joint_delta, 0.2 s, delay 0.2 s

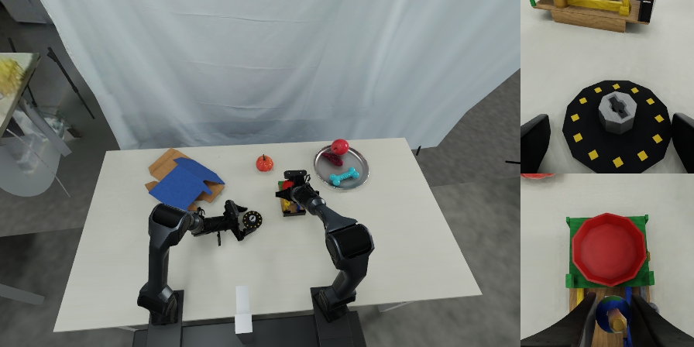R joints -9 100 -56 -23 25 37, 393 -188 99, 51 -1 -86, 0 -100 1, 24. L joints -27 124 -42 54 -53 -14, 321 -3 12, 32 -82 -47, -93 -37 1, 90. Camera -149 -11 1054, 56 -4 -83, -3 -100 3

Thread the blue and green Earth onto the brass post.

R500518516475468527495 L500500500500500500501
